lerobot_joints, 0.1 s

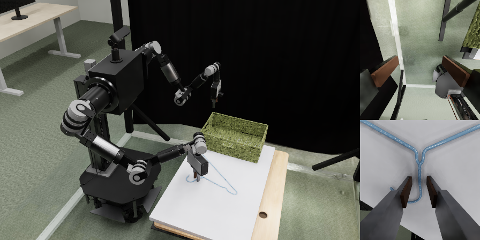R joints 147 -95 -112 -59 17 114 -27, 617 -198 36, -1 0 -100, 76 -64 0, 24. L joints -120 -88 104 -111 -12 139 -20, 558 472 133, 1 2 -100, 0 -100 -2, 74. Torso joints 474. Base. Camera 943 -1463 1326, -26 78 -56, 95 32 0
{"right_j1.pos": 147.2, "right_j2.pos": -94.7, "right_j3.pos": -111.8, "right_j4.pos": -59.2, "right_j5.pos": 17.4, "right_j6.pos": 114.3, "right_j7.pos": -26.6, "right_grip.pos": 33, "left_j1.pos": -120.0, "left_j2.pos": -87.6, "left_j3.pos": 104.0, "left_j4.pos": -111.0, "left_j5.pos": -12.0, "left_j6.pos": 138.6, "left_j7.pos": -20.3, "left_grip.pos": 100, "t1.pos": 474.0, "forward.pos": 0.0, "left.pos": 0.0, "turn_left.pos": 0.0}

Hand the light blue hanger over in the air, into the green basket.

{"right_j1.pos": 147.0, "right_j2.pos": -94.7, "right_j3.pos": -111.8, "right_j4.pos": -59.1, "right_j5.pos": 17.4, "right_j6.pos": 114.1, "right_j7.pos": -26.6, "right_grip.pos": 33, "left_j1.pos": -120.0, "left_j2.pos": -87.8, "left_j3.pos": 103.9, "left_j4.pos": -111.0, "left_j5.pos": -12.0, "left_j6.pos": 138.7, "left_j7.pos": -20.2, "left_grip.pos": 100, "t1.pos": 474.0, "forward.pos": 0.0, "left.pos": 0.0, "turn_left.pos": 0.0}
